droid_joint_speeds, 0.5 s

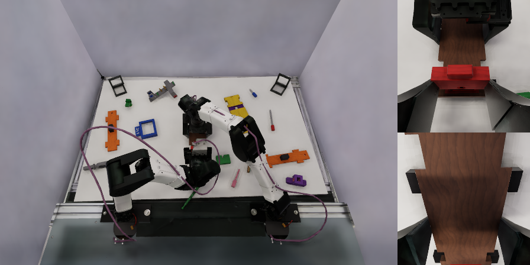R joints 42 137 116 -58 9 39, 366 11 19, 26 1 -97, 2 -100 0, 84. L joints -72 104 45 18 -67 -40, 257 9 62, 97 2 -26, 2 -100 0, 63. Camera -184 -1 961, 51 1 -86, 0 -100 -1

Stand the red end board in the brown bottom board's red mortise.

[0.00, 0.00, 0.00, 0.00, 0.00, 0.00, 0.54, 0.00, 0.04, -0.02, 0.05, 0.00, 0.00, 0.76]
